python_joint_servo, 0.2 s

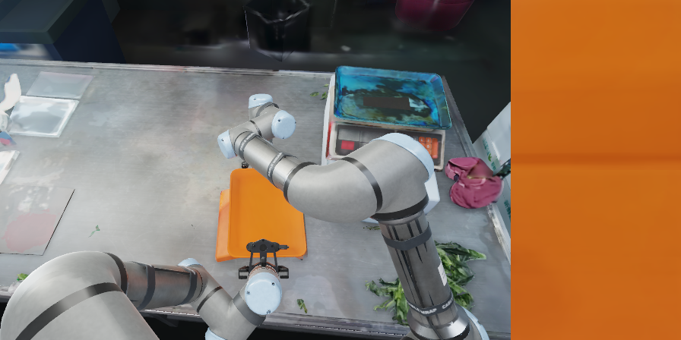R joints -57 -137 -70 -87 104 -152, 577 -13 13, -47 -1 -88, -2 100 0, 48. L joints -132 -106 -144 0 108 -41, 284 -23 12, 44 1 -90, 2 -100 0, 48. Camera 2 -32 956, 56 4 -83, 3 -100 -3
right.servo_j([-1.000, -2.393, -1.221, -1.526, 1.820, -2.648])
right.gripper.move(0.048)
left.servo_j([-2.307, -1.851, -2.514, -0.007, 1.882, -0.713])
left.gripper.move(0.048)

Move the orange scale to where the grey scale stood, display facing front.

right.servo_j([-1.000, -2.394, -1.220, -1.528, 1.820, -2.648])
right.gripper.move(0.049)
left.servo_j([-2.307, -1.847, -2.512, -0.015, 1.882, -0.712])
left.gripper.move(0.049)
